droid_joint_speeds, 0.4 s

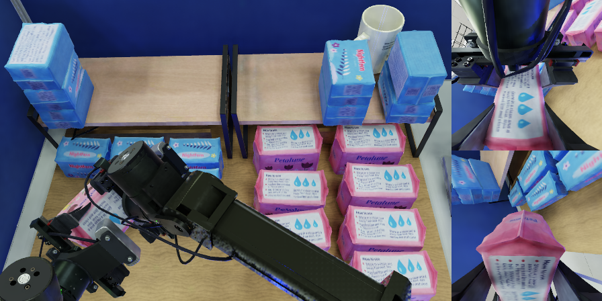R joints 60 131 136 -45 1 91, 317 226 230, 37 64 -67, -37 -56 -74, 72. L joints -20 31 33 -18 -11 51, 270 240 242, 93 -17 -33, -37 -55 -75, 70. Camera 5 -5 859, 54 8 -83, 5 -100 -6

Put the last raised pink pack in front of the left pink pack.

[-0.01, 0.01, 0.02, -0.01, -0.01, 0.00, 0.66, 0.00, 0.00, 0.00, 0.00, 0.00, 0.00, 0.67]
